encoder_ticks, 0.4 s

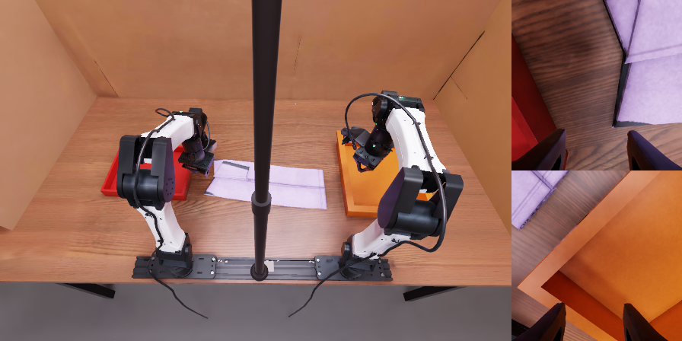R joints -9 88 80 -79 2 -54, 269 -303 186, 6 -5 -100, 70 -71 8, 36. L joints -5 101 70 -60 0 13, 303 225 78, -2 0 -100, -31 -95 1, 38. Camera -190 30 845, 55 0 -84, 1 -100 0
1943,3046,2958,1150,2074,1434,36,1996,3198,2841,1363,2048,2202,38

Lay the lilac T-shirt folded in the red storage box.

1880,3105,3036,1105,2050,1399,36,1952,3209,2814,1399,2049,2175,38
